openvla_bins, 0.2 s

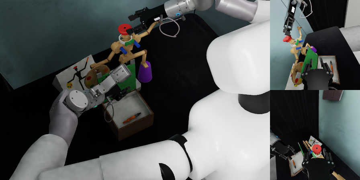R -12 -230 1163, -86 25 45, 7 -80 59, 59. L -44 -20 1161, 52 -25 82, 60 79 -13, 39. Camera 1118, 1 -62 -79

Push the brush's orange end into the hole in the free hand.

128 128 128 128 128 128 206 133 149 141 91 111 136 118
